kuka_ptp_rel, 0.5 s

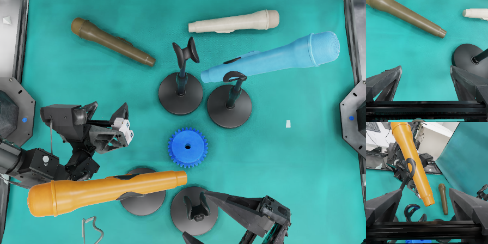R joints 47 15 2 -87 77 80, -204 -19 320, 51 85 -11, 79 -42 44, 69. L joints -32 10 41 57 75 -159, 14 175 99, 83 -22 -52, -9 -96 26, 70. Camera -161 5 798, 20 1 -98, 1 -100 -1

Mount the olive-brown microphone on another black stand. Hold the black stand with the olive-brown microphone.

R: PTP_REL {A1 4.21, A2 8.32, A3 -7.12, A4 5.79, A5 11.68, A6 9.72}
R: GRIP(70.2)
L: PTP_REL {A1 14.93, A2 0.81, A3 -6.03, A4 -9.29, A5 -0.76, A6 4.57}
L: GRIP(70.2)
